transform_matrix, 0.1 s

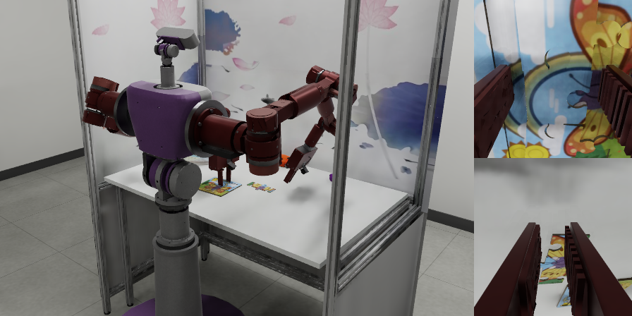R 566 -81 56, -21 40 -89, -97 -19 14, 12. L 439 159 25, 0 1 -100, -100 -9 0, 48. Camera -1027 -1152 845, 72 61 -34, 65 -76 0
right matrix: 0.119 -0.971 -0.207 0.566 -0.895 -0.195 0.402 -0.081 -0.430 0.137 -0.892 0.056; gripper: 0.012
left matrix: 0.091 -0.996 0.004 0.439 -0.996 -0.091 0.008 0.159 -0.007 -0.005 -1.000 0.025; gripper: 0.048

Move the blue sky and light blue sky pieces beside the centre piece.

right matrix: 0.118 -0.972 -0.205 0.569 -0.894 -0.194 0.403 -0.084 -0.432 0.136 -0.892 0.056; gripper: 0.011
left matrix: 0.093 -0.996 0.005 0.439 -0.996 -0.093 0.006 0.157 -0.006 -0.006 -1.000 0.023
